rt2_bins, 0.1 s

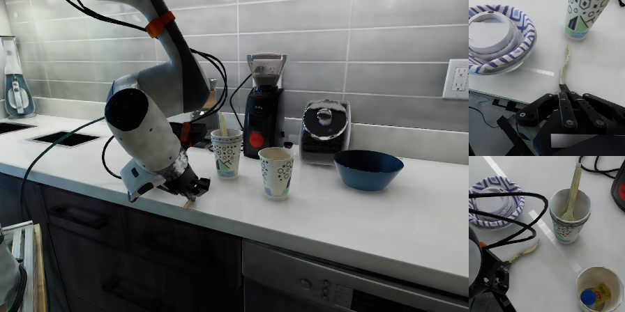R 422 48 15, 47 45 -76, 70 -71 1, 3. Camera 158 -575 357, 50 80 -34, 84 -54 -2

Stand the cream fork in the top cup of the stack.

0 128 128 135 128 128 128 254
